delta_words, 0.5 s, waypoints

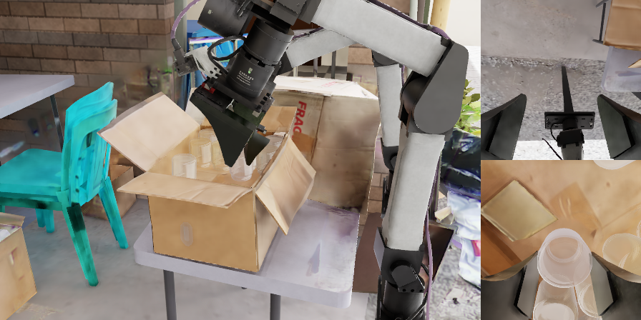R -4 491 1187, -45 84 -31, -62 -4 78, 57. L -9 294 753, -46 88 14, 26 -2 97, 87. Camera 693, 0 39 92, 100 1 0

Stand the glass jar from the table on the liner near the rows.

R left 5 up 8 near 6 tipnear 3 ccw 2 tipleft 3 close 12 L right 0
